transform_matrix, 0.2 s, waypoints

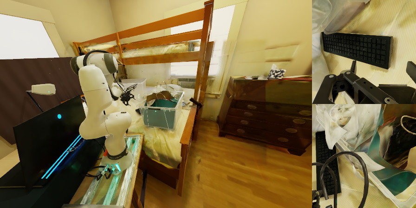R 597 51 186, 36 -48 -80, -53 61 -59, 88. Camera -380 -303 661, 88 7 -46, 3 -100 -8
matrix: -0.772 -0.527 0.356 0.597 -0.635 0.609 -0.475 0.051 0.034 -0.593 -0.805 0.186; gripper: 0.088

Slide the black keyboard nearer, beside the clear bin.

matrix: -0.745 -0.473 0.470 0.645 -0.667 0.523 -0.531 0.071 0.006 -0.709 -0.705 0.125; gripper: 0.081
